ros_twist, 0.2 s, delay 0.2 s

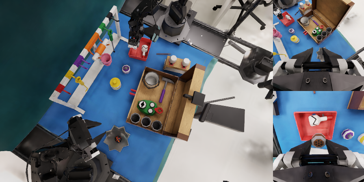R 130 -229 83, 2 4 -100, -25 97 4, 45. L 1 254 281, -35 -62 -70, -87 49 0, 31. Camera -118 201 891, 12 -22 -97, -87 -49 0

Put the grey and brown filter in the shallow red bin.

right_twist: {linear: {x: 0.001, y: 0.001, z: 0.007}, angular: {x: 0.02, y: -0.02, z: -0.01}}
right_gripper: {position: 0.032}
left_twist: {linear: {x: 0.000, y: 0.000, z: 0.000}, angular: {x: 0.00, y: 0.00, z: 0.00}}
left_gripper: {position: 0.032}
